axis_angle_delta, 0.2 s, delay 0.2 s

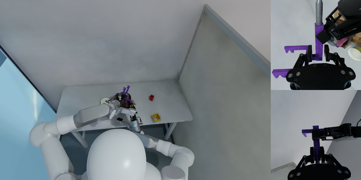R 508 -35 300, 68 23 70, -73 36 58, 14. L 531 -3 317, 73 -36 -58, -44 41 -80, 25. Camera -57 -51 1142, 63 -3 -78, -3 -100 1

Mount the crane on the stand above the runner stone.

right position: 0.0 0.0 0.0; rotation: 0.65 0.59 0.48 0.2; gripper: 0.0
left position: 0.0 -0.1 -0.1; rotation: -0.55 -0.51 -0.65 0.6; gripper: 0.0
